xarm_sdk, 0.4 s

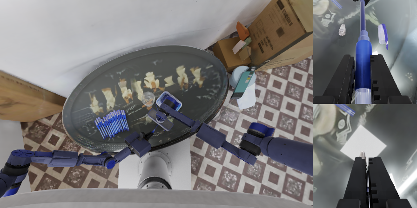R 299 -23 55, -1 0 -100, -59 -81 1, 2. L 223 32 54, 55 -70 -45, -50 -71 49, 10. Base. Head 0 76. Camera 216 0 932, 22 0 -97, 2 -100 0
right.set_servo_cartesian([299.0, -23.4, 55.0, 179.6, 0.3, -36.0])
right.set_gripper_position(16)
left.set_servo_cartesian([222.6, 31.9, 54.1, 132.4, -48.2, 3.9])
left.set_gripper_position(99)
base.move(0.0, 0.0, 0.0)
head.move(0.0, 75.9)

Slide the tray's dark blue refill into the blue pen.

right.set_servo_cartesian([287.8, -15.2, 56.2, 179.6, 0.3, -36.0])
right.set_gripper_position(0)
left.set_servo_cartesian([223.1, 32.0, 54.5, 132.3, -48.3, 4.0])
left.set_gripper_position(0)
